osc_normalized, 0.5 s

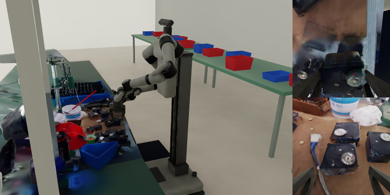R 447 -92 60, 89 16 -42, 18 -98 0, 82. L 459 196 92, 1 1 -100, -97 24 -1, 53. Base. Camera 816 1724 814, -32 -88 -34, -94 34 0

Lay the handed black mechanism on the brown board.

[-0.059, 0.219, 0.189, 0.001, 0.010, 0.223, -1.00, 0.087, -0.275, 0.064, -0.006, -0.003, 0.472, 0.72, 0.000, 0.000, 0.000]
